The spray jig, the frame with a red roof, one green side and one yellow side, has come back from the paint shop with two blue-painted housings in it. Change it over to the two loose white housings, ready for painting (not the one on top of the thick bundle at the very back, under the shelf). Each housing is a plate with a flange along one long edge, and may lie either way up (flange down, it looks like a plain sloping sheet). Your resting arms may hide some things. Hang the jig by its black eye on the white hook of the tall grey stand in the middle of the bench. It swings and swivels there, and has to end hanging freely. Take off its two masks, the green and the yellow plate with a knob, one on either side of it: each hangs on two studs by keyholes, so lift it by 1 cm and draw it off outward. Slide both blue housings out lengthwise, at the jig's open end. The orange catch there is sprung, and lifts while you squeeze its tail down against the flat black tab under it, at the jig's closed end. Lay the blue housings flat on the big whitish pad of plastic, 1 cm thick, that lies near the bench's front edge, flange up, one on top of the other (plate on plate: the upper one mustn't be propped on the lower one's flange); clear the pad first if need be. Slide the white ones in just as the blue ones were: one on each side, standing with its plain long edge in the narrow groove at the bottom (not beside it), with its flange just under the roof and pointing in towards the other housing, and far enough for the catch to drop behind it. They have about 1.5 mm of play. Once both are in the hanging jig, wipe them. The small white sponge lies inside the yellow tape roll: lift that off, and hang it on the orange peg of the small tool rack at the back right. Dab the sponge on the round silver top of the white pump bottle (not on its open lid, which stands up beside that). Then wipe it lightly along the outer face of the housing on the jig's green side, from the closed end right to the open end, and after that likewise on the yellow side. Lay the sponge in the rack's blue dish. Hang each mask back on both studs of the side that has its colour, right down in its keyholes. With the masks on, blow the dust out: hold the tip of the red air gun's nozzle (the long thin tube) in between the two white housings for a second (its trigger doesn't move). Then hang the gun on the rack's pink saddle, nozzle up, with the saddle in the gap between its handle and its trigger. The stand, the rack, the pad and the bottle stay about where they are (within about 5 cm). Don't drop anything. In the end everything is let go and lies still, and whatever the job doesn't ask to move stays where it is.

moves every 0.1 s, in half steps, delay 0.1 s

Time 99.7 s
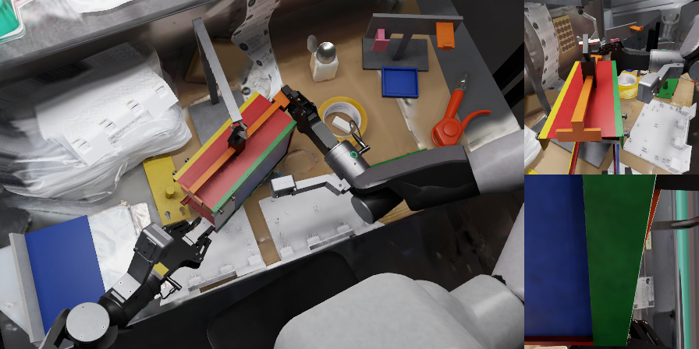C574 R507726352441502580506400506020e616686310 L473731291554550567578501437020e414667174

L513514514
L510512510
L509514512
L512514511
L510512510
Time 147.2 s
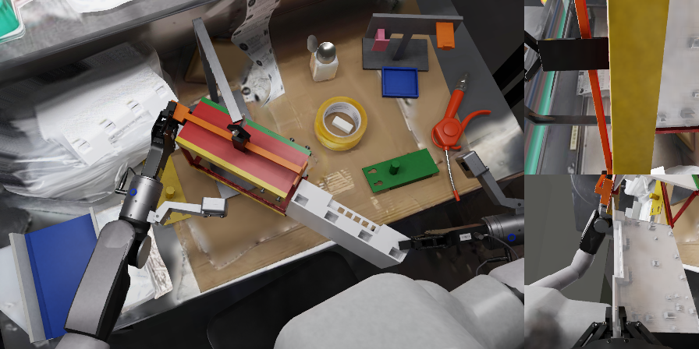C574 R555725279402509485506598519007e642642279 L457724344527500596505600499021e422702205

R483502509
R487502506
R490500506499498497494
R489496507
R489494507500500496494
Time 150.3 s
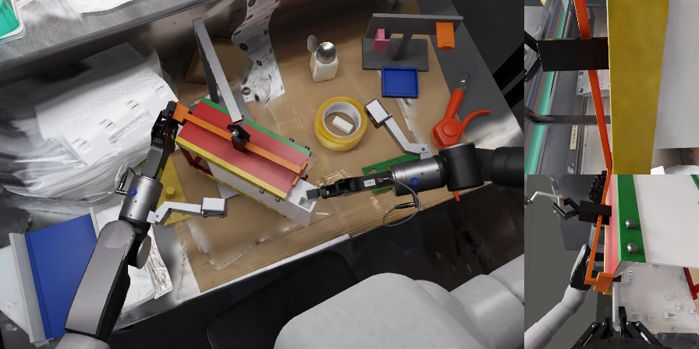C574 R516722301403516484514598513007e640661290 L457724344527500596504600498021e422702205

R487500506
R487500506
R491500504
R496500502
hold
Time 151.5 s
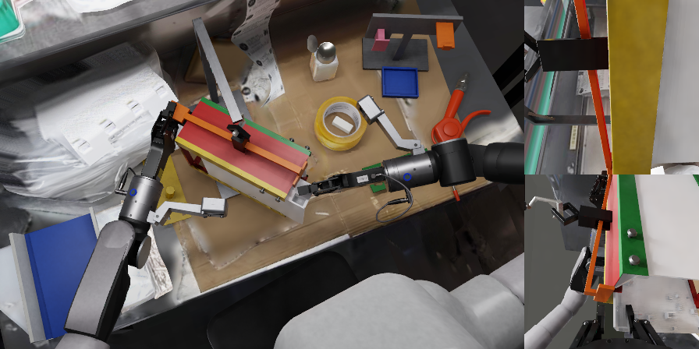C574 R513722302403516483513598514025e639663291 L457724344527500596504600498021e422702205

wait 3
R501500498501502498500
R525500484
R551498471
R545520482
R524538498
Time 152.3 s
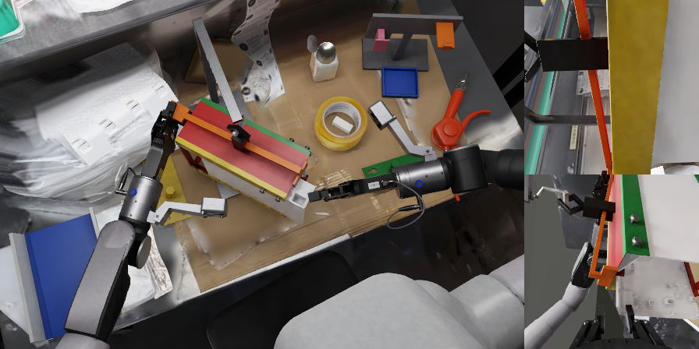C574 R520723299403516484514598515025e640661289 L457724344527500596504600498021e422702205

R489530512
R465514521
R452502528
R451500530
R466498520
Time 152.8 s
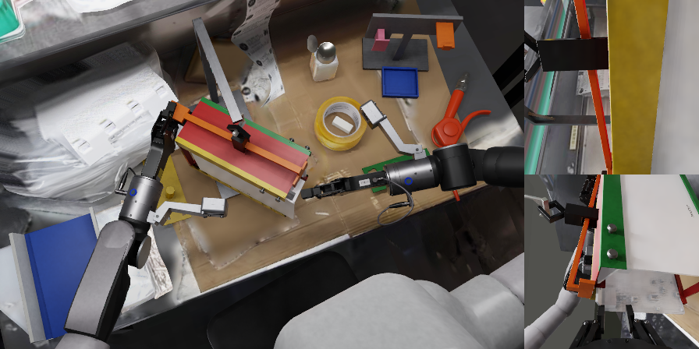C574 R513727303403517484515598514025e638665292 L457724344527500596504600498021e422702205

R481496510
R492498507
R492498507
R493498508
R496498507
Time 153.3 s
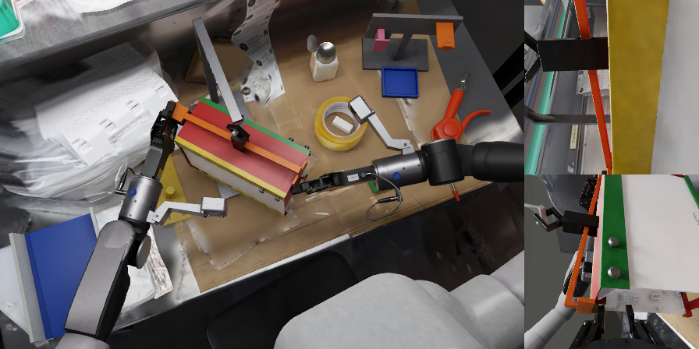C574 R510727304403517484514598514025e637668294 L456724344526500596504600499021e422702205

R513496498
R527496490
R531500486
R527502485
R521502487
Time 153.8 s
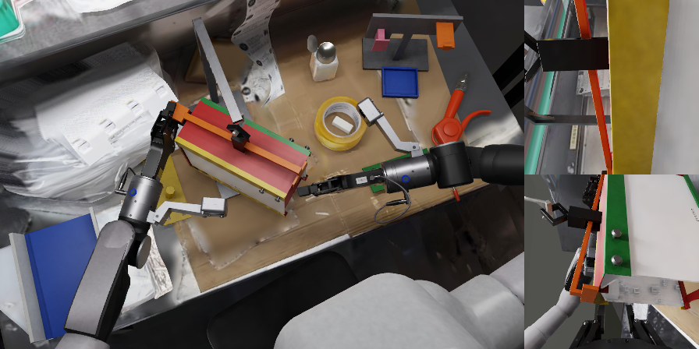C574 R515726302403516484514598515025e638665292 L457724344527500596505600498021e422702205

R518502489
R516502493
R514502492
R514502492
R514500492
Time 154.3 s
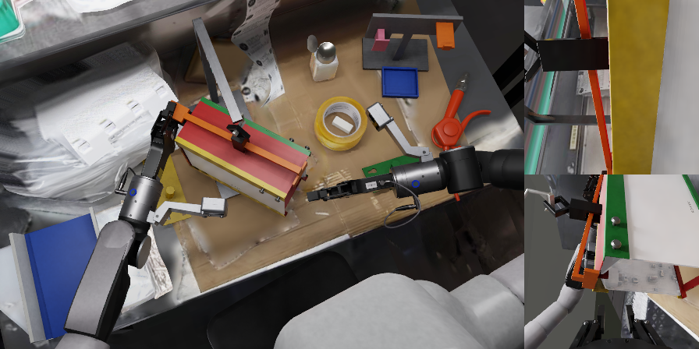C574 R518726300403516484514598515025e640662290 L457724344527500596505600498021e422702205

R510502494
R506502497
hold
hold
hold
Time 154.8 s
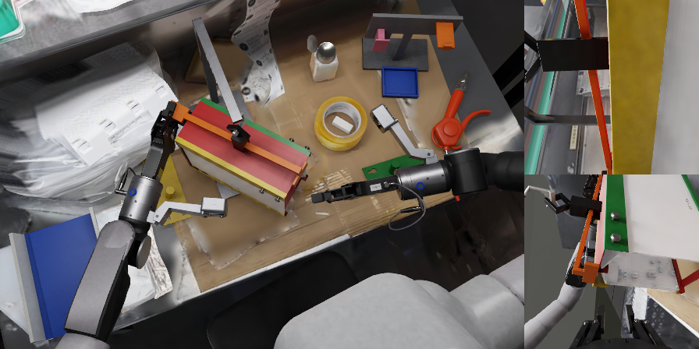C574 R520726300403516484514598514025e640661289 L457724344527500596505600498021e422702205

hold
R507510511512494495511 L500498500500500500534
R517518523527488492511 L500496500500500500534
R519518539534486492507 L499490502500500500528
R519516539533486491500 L496484502501500498509
R518516540533486491500 L494482503
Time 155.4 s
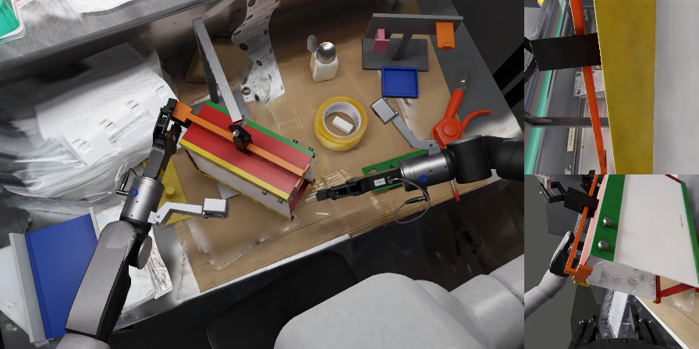C574 R524731304407528478518591538035e640661289 L457725344528502596504600497053e421701204

R518516540534486492500 L494482503
R514512536529488493500 L487482474
R511508529522490494500 L479484444
R510508527521490496500 L473490430
R505504519514492499500 L481492452
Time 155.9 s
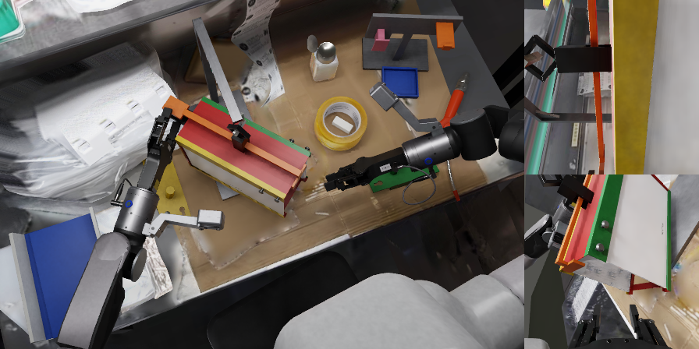C574 R528735310411538475518579558035e640661289 L455724335528502596504600497053e419698198

R509506526518490496500 L472482468496498486500
R514512531527484492500 L459472467493496471500
R517514539533484491500 L465470464493496468500
R517514539532482493500 L484474463491500467500
R517512539530482492500 L506474469492502466500
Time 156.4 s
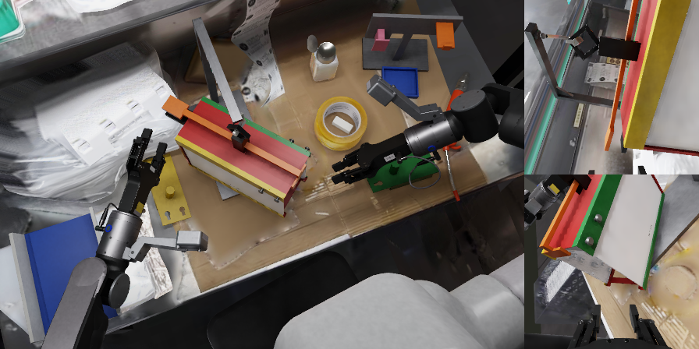C574 R533739316418550473513563576035e639662291 L449721326527503596527596489053e417693188

R516512541530482492500 L515472474494500467500
R514512540530480492500 L528474479492502466500
R514512540530480492500 L529474482492502466500
R514510540530480492500 L530472483492504466500
R514512540530480492500 L531474486491504467500
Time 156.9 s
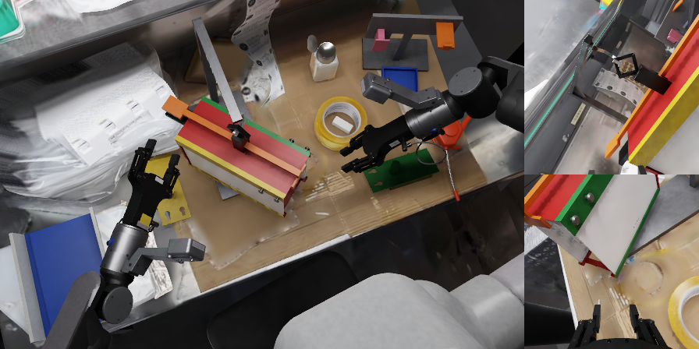C574 R539745325430566474501538593035e638665293 L457716319530503595558579479053e417689183

R514512540528480491500 L530474487491504467500
R514510540528478491500 L531474490491504467500
R514510540527478492500 L532476493491504467500
R514512540526478491500 L532478495489504466500
R514514540527478490500 L534482496488506468500
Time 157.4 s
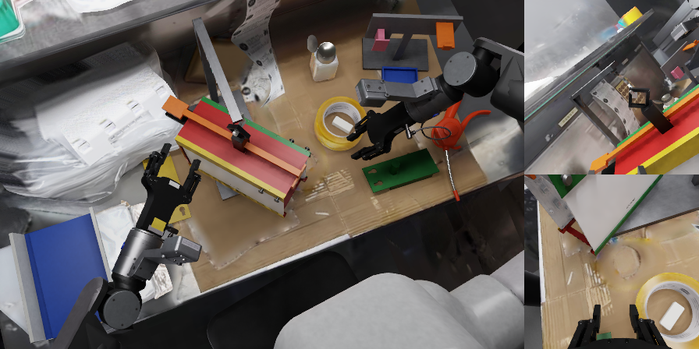C574 R544750333441577477485518597035e636667296 L464713317535504594576558470053e417689182

R511512541527476490500 L533484498488506468500
R512514539525476489500 L532488500488506468500e507516499
R512514539525476489500 L535490499487506470500e509520500
R505506524515486495500 L533492498486504469500
R497498510 L533494498486504469500
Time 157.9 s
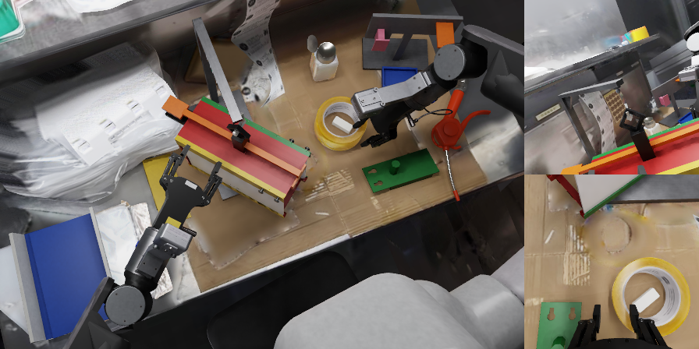C574 R548754341453587483467501595035e633670298 L473712316541505591586529459053e418691182

R497496505 L518494501492502482500
R497496505 L515494502494504483500
R497496505 L518496501491504479500
R495496504 L516496500492502482500
R495496504 L509496500496500491500
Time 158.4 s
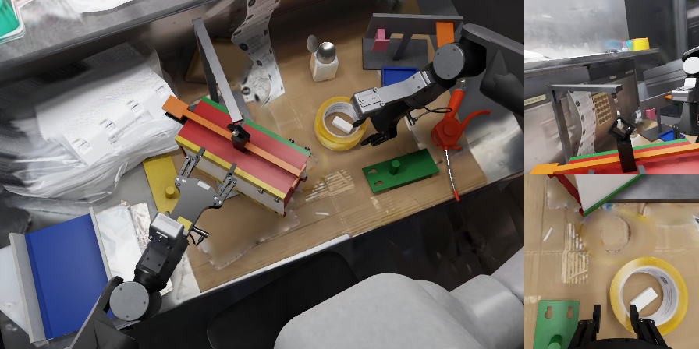C574 R548754341453587483467501594035e633670299 L479713315546506589588509454053e419693183

R498498503 L509494500496502491500
L509494500495502488500
L511494501495502488500
L511496501494502487500
L512496500494502487500
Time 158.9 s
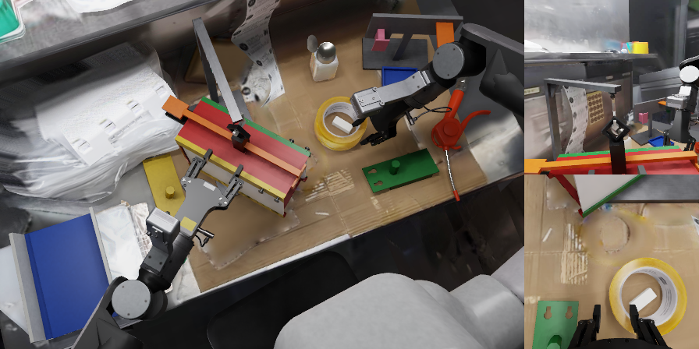C574 R548754341453587483467501594035e633670299 L482713314549506587587497451053e419694184

L506494501497500494500
L501494503
L498494503
L498494503
L498494503
L498494503
L498494503
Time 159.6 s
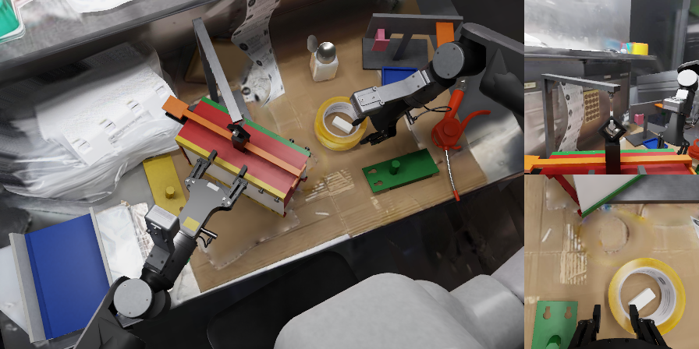C574 R548754341453587483467500594035e633670299 L483713314549506587587495451053e419694184

L496494502
L496496502
hold
hold
R490514497
R483526493
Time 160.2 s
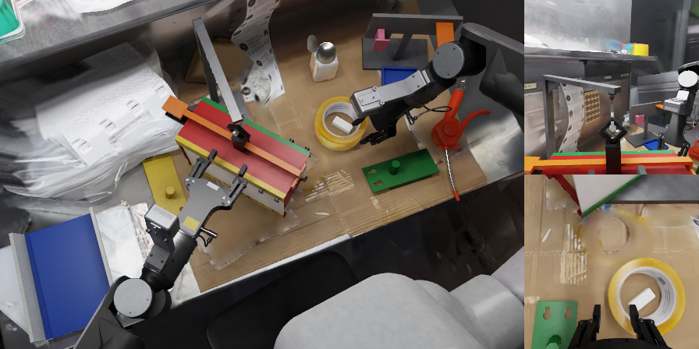C574 R547754342452586484467499595035e633670299 L483713314549506587587495451053e419695184

R485532487
R494524490
R496520491
R497520494
R496522491
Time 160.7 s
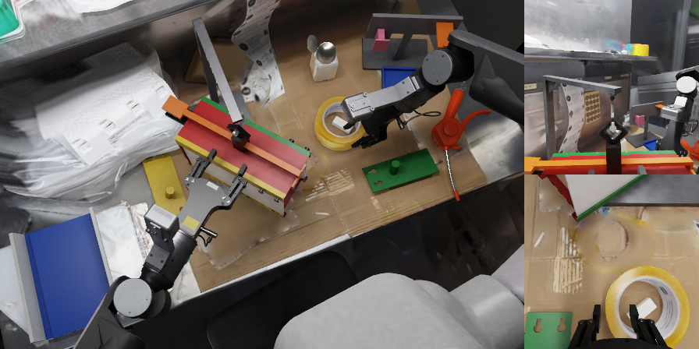C574 R544758340452586484467499594035e631672301 L483713315549506587587495452053e419695184

R495520493
R496518491
R498518492
R498518492498502499500
R499514493
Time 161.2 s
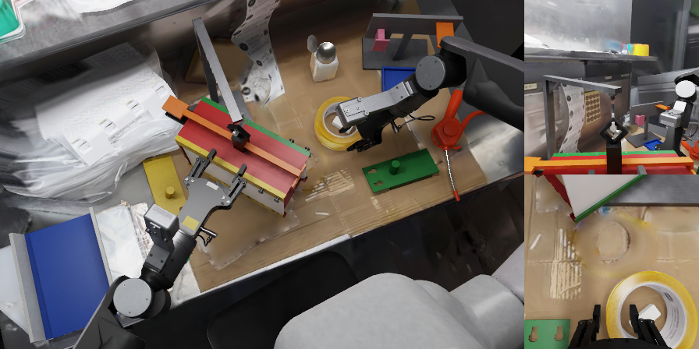C574 R542762340452586484467499595035e630674302 L483713315549506587587495452053e419695184

R502510492
R503506495
R503506495
R503506495
R503506495
R503506495
R502504497
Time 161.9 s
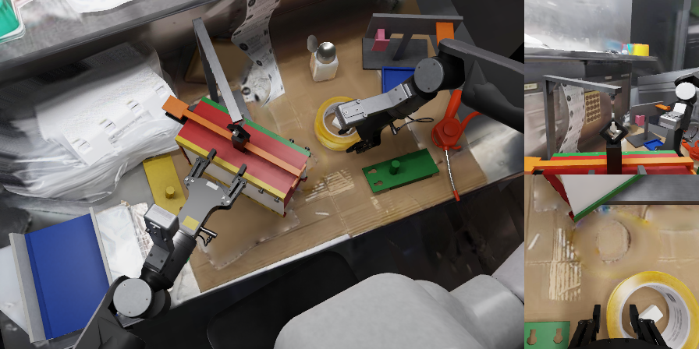C574 R542763339452586484468500595035e630674302 L483713315549506587587495452053e419695184

hold
hold
hold
R501500498500500500465
R500500500500500500465
R500500500500500500477
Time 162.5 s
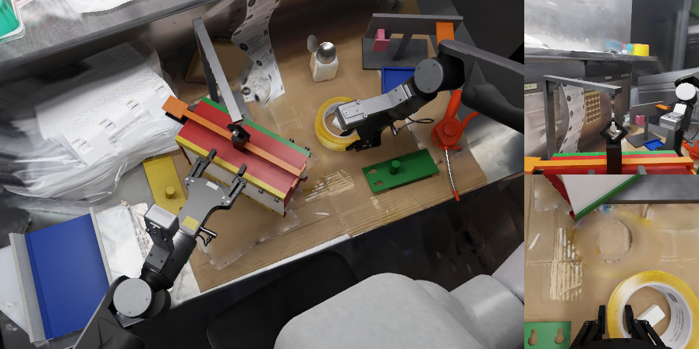C574 R542763339452586484468500595019e630674302 L483713315549506587587495452053e419695184

R500500500500500500482
R500500500500500500482
R500500500500500500482
R500464500
R500426500
R510436519518498501490
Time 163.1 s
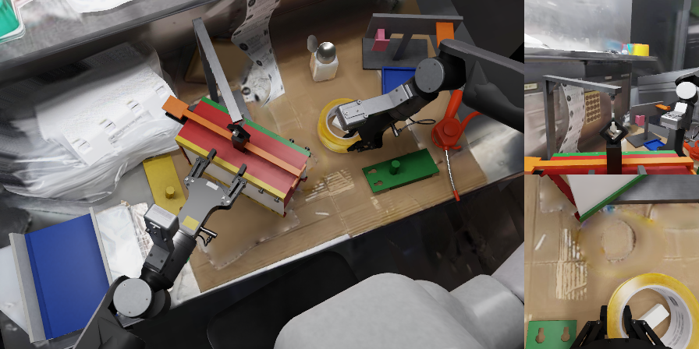C574 R543756339453587484468500595019e632671299 L483713315549506587587495452053e419695184

R522468531535498504490
R535490524537498500490
R540496518535496499490
R538494517535496499490
R539494516536498497490
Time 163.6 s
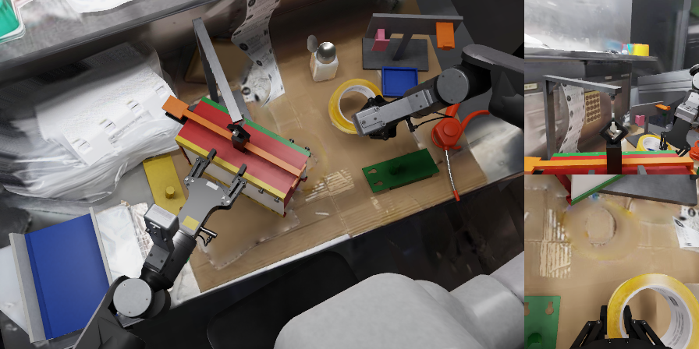C574 R550753345453588509466472590019e638663292 L483713315549506587587495452053e419695184

R538492515536498497490
R538492515535496499490
R539492516533496498490
R542492515534498496490
R541490512534498496490
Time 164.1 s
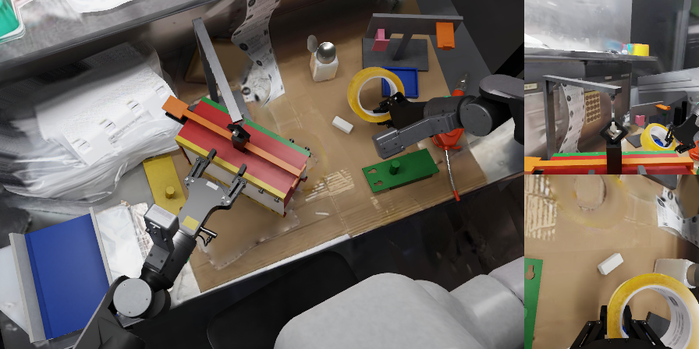C574 R561751352454579539464442573019e643654283 L483713315549506587587495452053e419695184

R542490510534498496490
R543490513534498496490
R544490511534498496490
R545490510535500495490e498470492
R545490510533500494490e495474497
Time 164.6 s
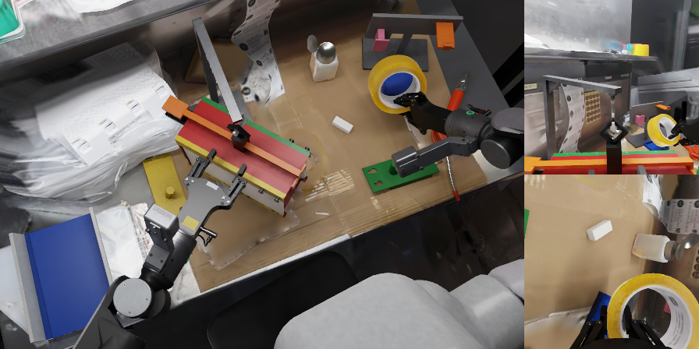C574 R570748356455565561462424553019e644648278 L483713315549506587587495452053e419695184

R544490507532498493490
R546488508533498494490
R548486509534498492490
R548486509534498492490
R545486514532500493490
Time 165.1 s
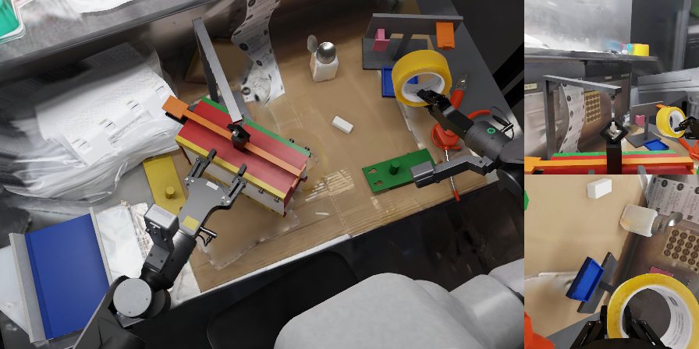C574 R581744359457545578456414526019e643646279 L483713315549506587587495452053e419695184

R538490515525500493490
R527490513521500496490
R521492512518500496490
R516494512514498496490
R512494511511498497490
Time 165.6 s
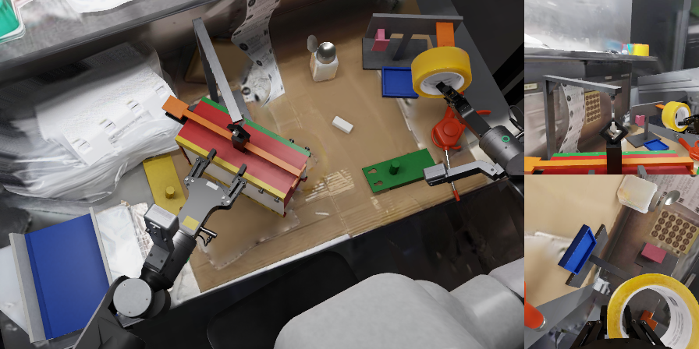C574 R589742362459532586452413510019e643648281 L483713315549506587587495452053e419695184

R511494509511500497490
R508494507508500498490
R508494507508500498490
R508492509510500499490
R506496506507500499490
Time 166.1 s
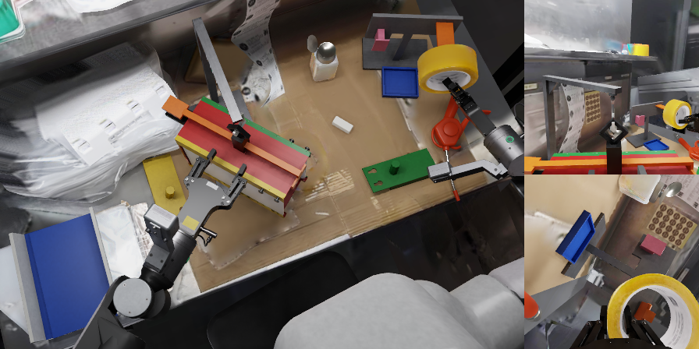C574 R592741364460527588450413504019e643650282 L483713315549506587587495452053e419695184

R502496504
R498496503
R498494503
R498496503
R498496503
R499494502
R499494502
R498494503
R498494503
R498494503
R498494503
R499494502
R499496502
R497496501
R497496501
R497498501
R497498526
R496500548
R495496562
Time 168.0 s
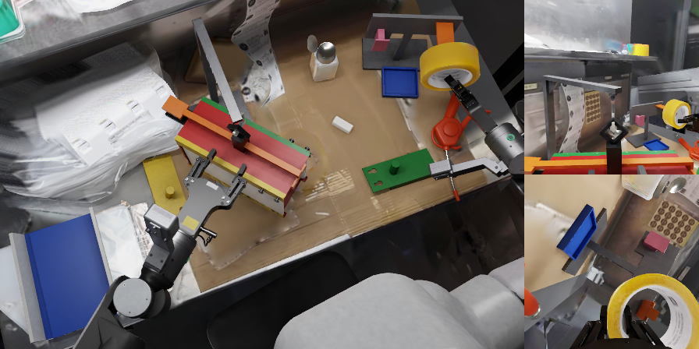C574 R593741370461526588450414504018e642652283 L483713315549506587587495452053e419695184

R494496559
R496496555
R494496547
R494496538
R494496522
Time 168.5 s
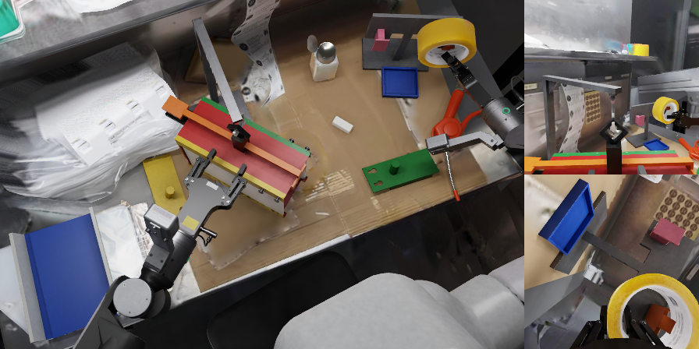C574 R593742381461526588450413503018e642656286 L483713315549506587587495452053e419695184

R496504511
R495512504
R496516502
R500512500
R500512500
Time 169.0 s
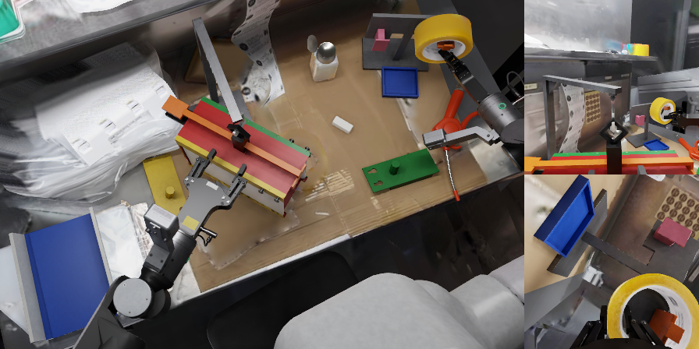C574 R592744382460525588450413502018e641659287 L483713315549506587587495452053e419695184

R500512500
R500516500
R500516500
R500512500
R501506498
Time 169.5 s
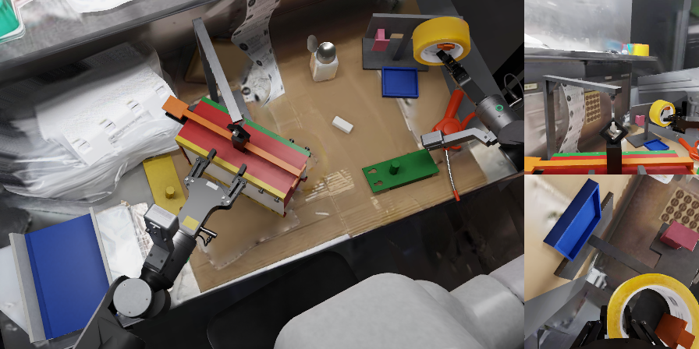C574 R592747382460525588450413502018e640661288 L483713315549506587587495452053e419695184

hold
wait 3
R500500500501502498518
R500500500500502500518
R497502498499500502515
R497502498
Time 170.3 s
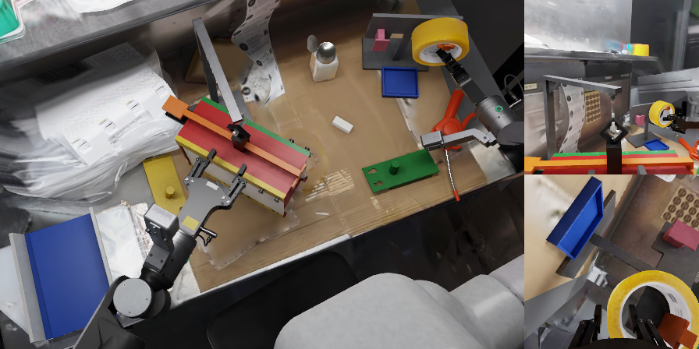C574 R592746382461525589450413502034e640660288 L483713315549506587587495452053e419695184

R497502498
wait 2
R497502469
R496502438
R501506434
R490510457488502509500
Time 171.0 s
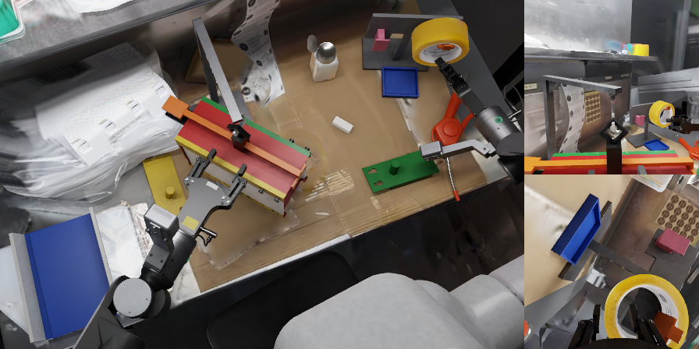C574 R591747374460524588451413502034e641659287 L483713315549506587587495452053e419695184

R476512477477504519500
R467510486475506525500
R465504492476506526500
R465504489477506524500
R465502489477506524500
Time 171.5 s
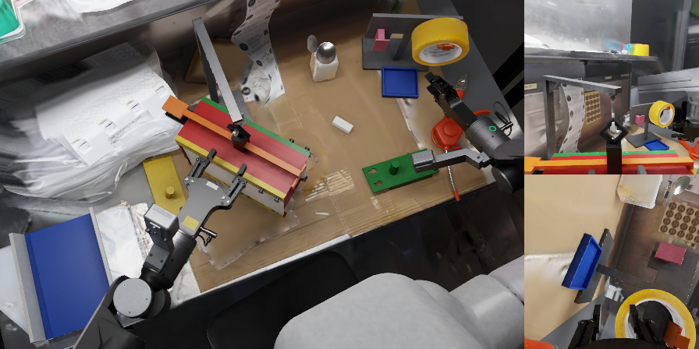C574 R584751369459536584470408525034e641657286 L483713315549506587587495452053e419695184

R463502488475506525500
R465502489476508523500
R464502491477508524500
R463504488475508525500
R463504488476508523500
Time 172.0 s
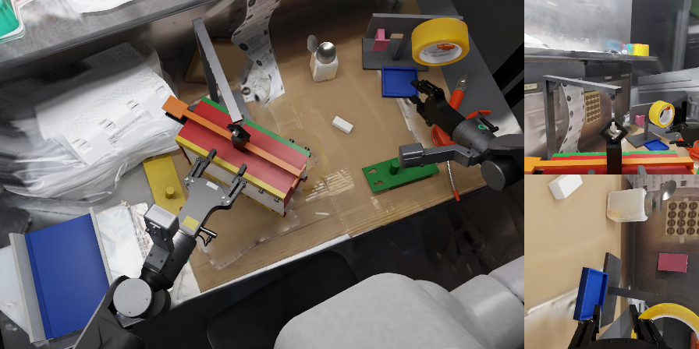C574 R576754365456547577492413548035e642656286 L483713315549506587587495452053e419695184

R463502488476506523500
R463502488476508523500
R463502488476508523500
R460502486476508523500
R463502488476508523500
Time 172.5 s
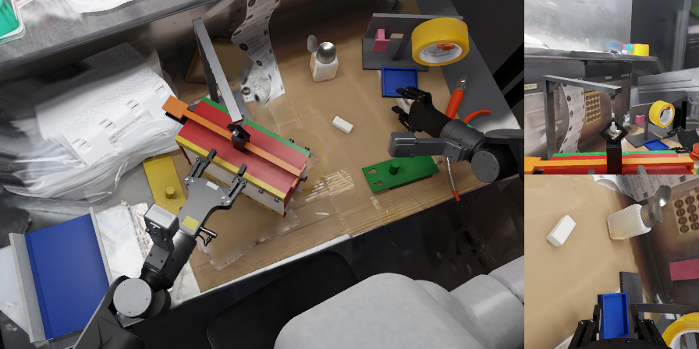C574 R568756360452555569514428568035e642657286 L483713315549506587587495452053e419695184

R461502487476508523500
R464502486474510522500
R462502485474508522500
R462502485476508523500
R464502486475510520500
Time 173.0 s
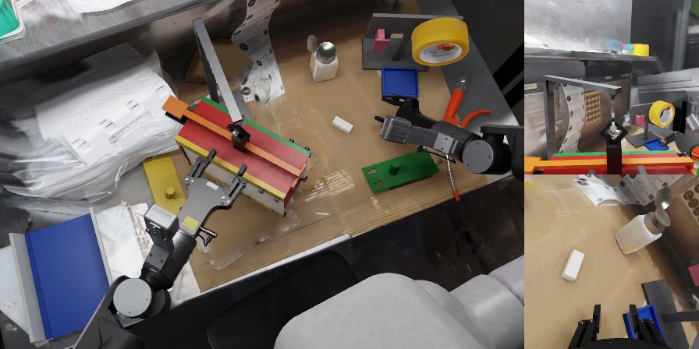C574 R559758355446561558535454582035e641659287 L483713315549506587587495452053e419695184

R466504487475510520500
R464502486475510520500
R467504486475510520500
R480498495486504513500
R482498495488504509500
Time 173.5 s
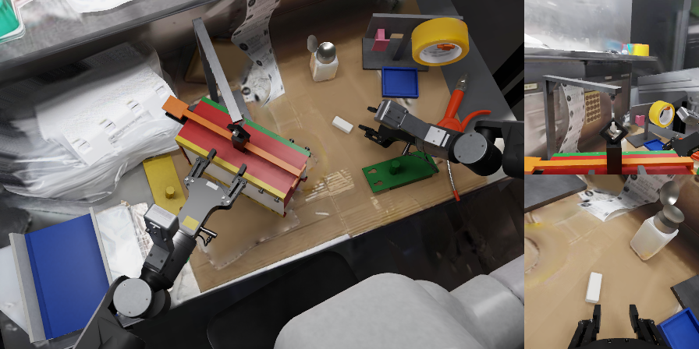C574 R552760352441564549546477586035e640661289 L483713315549506587587495452053e419695184

R482500495484506512500
R479500493484506512500
R487498499492504507500
R489498499494502506500
R489500496492504507500
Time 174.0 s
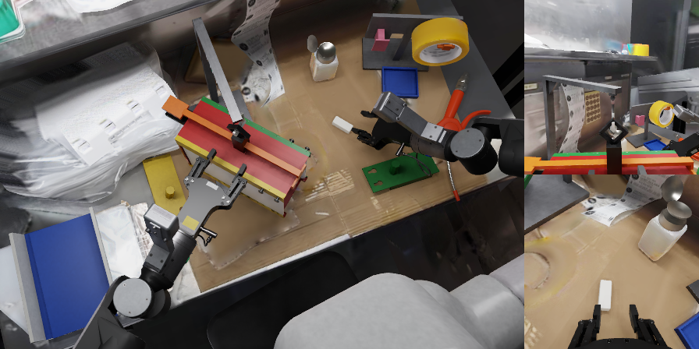C574 R549760350438564545551489585035e640662290 L483713315549506587587495452053e419695184

R487500495489504507500
R487500495489504507500
R488498498491504508500
R491498500494502506500
R496498502
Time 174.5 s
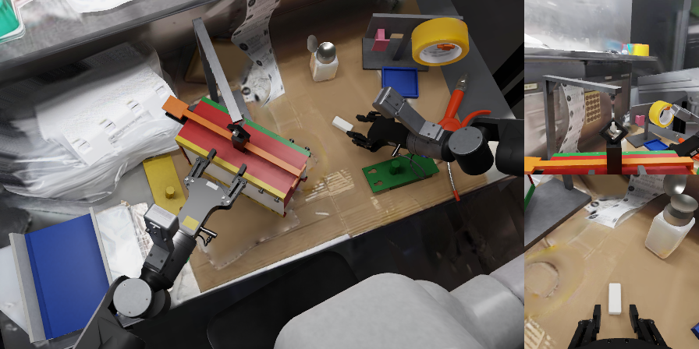C574 R546761348435564541555501584035e639663290 L483713315549506587587495452053e419695184

R498498503
R499496502
R499496502
R499496502
R499496502
R499496502
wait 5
R488512509
R479520516
R477522517
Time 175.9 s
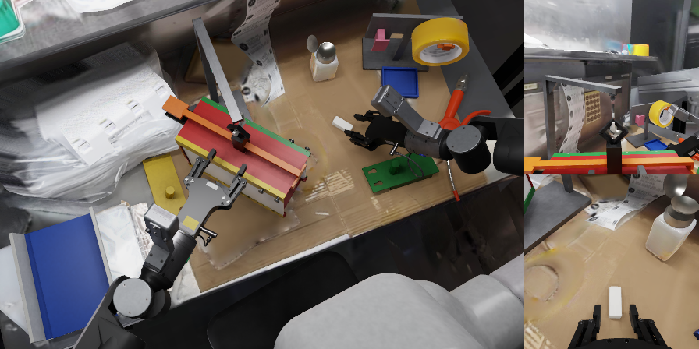C574 R543762350435564541554501584035e638665292 L483713315549506587587495452053e419695184

R488514509
R491512508
R491514508
R491514508
R492512507
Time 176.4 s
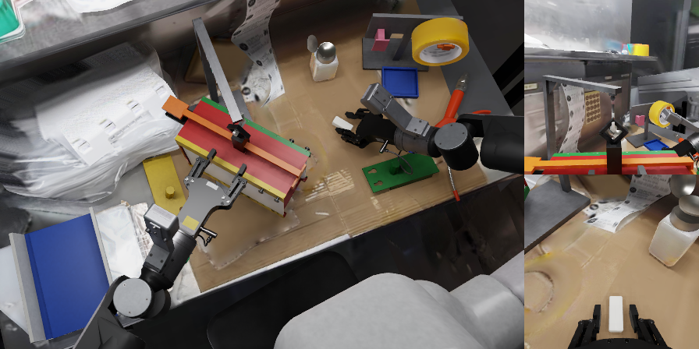C574 R541765352435563541554501584035e636669295 L483713315549506587587495452053e419695184

R493512508
R492510507
R492510509
R494508506
R498506503
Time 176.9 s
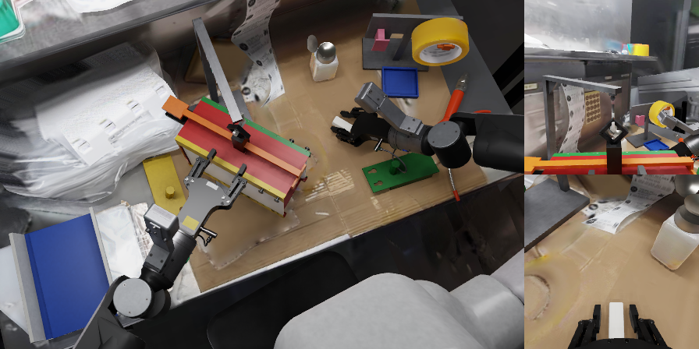C574 R539767353435563541554501584035e635671296 L483713315549506587587495452053e419695184

R502504501
R502504501
hold
hold
R502504501
R502504501
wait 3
R501500498501500498465
R501500498501500498465
R499500497500500500478
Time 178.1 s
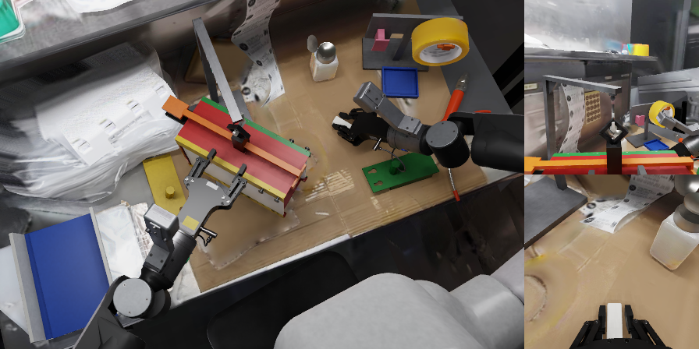C574 R539767353436564542555500584008e635670296 L483713315549506587587495452053e419695184

R500500500500500500493
R500500500500500500493
R501500498500500500493
R501464498
R498430499
R490420529509510508493
R486436549517522514493
